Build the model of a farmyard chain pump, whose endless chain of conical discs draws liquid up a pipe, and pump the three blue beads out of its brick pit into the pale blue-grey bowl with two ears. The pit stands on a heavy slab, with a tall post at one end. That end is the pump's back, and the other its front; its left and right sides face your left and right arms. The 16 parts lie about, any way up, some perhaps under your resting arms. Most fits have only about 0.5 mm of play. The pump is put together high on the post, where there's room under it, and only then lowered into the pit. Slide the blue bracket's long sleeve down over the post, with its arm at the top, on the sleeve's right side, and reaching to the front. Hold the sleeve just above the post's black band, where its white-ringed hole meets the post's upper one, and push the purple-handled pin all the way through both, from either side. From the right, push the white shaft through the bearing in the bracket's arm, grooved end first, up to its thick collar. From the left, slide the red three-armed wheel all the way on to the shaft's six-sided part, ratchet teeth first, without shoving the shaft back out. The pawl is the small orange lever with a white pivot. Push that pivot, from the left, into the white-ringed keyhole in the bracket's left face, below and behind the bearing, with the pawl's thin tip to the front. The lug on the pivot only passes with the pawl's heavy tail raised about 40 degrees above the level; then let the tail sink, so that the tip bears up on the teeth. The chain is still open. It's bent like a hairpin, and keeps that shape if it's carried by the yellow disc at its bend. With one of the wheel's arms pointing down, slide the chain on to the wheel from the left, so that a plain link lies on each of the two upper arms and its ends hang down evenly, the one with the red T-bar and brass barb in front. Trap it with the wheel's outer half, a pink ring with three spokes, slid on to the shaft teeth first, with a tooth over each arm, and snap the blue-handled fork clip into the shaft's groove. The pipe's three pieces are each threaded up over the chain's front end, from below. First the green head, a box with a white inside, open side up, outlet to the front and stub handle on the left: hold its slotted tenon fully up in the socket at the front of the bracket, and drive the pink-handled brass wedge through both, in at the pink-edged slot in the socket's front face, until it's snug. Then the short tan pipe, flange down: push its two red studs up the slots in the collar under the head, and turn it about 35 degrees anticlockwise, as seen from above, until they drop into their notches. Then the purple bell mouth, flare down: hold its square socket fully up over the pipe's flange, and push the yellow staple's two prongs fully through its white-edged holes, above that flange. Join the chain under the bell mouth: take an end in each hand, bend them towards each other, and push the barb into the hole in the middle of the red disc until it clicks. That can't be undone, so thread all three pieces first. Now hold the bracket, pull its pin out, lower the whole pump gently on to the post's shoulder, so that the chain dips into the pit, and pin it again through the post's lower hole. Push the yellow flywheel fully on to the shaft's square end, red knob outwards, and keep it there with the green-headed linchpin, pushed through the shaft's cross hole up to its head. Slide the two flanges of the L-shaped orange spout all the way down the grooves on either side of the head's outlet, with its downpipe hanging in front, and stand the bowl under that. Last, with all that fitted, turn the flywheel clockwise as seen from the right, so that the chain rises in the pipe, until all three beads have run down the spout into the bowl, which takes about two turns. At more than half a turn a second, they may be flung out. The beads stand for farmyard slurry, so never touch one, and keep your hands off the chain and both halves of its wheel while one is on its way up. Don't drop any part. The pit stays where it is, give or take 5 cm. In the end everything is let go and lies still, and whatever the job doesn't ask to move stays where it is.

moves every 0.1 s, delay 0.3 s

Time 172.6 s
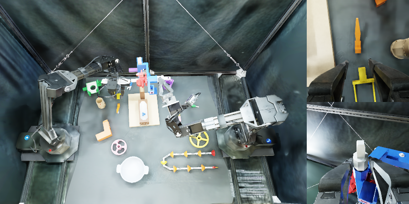C565 R506664356466457584493590543024 L451748375498586449400499502034

L500508495
L500513491
L500515490
L500511493
L501509494
L501509495
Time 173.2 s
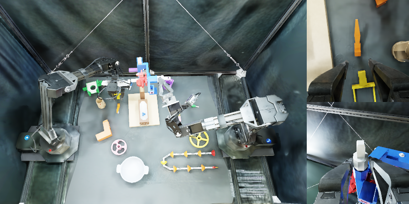C565 R506664356466457584493590543024 L451751374497586449400498502034

L500509495
L500508495
L500507495
L501507495
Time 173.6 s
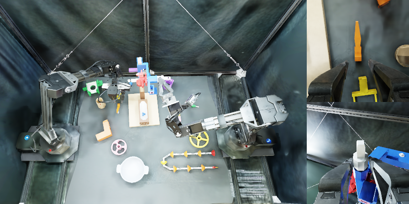C565 R506664356466457584493590543024 L451755371497586449400498502034

L500507495
L501505497
L500503499
hold
